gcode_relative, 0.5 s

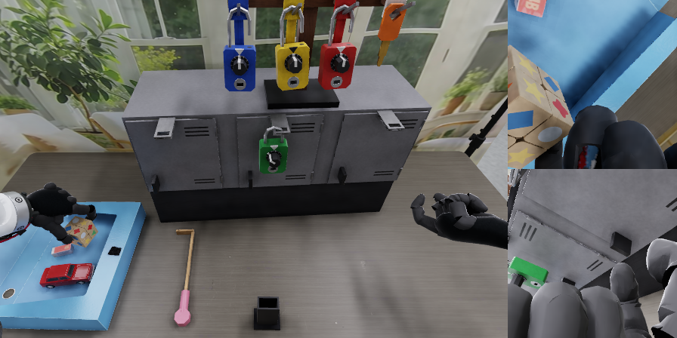R 470 -363 248, 97 7 -21, 7 -100 0, 20, tips -31 -140 196, -20 -157 193, -16 -120 109, -5 -119 103, 9 -115 89. L 503 435 87, -16 4 -99, 95 -26 -17, 49, tips -47 143 180, -29 196 180, -9 140 101, 4 137 77, 16 137 66. Camera 78 -9 697, 73 0 -69, 0 -100 0

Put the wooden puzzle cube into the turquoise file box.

T1 G91 G1 X0.0 Y0.0 Z0.0 A0.0 B0.0 C0.0 S23.0
T2 G91 G1 X0.9 Y2.4 Z-23.9 A0.0 B0.0 C0.0 S23.9
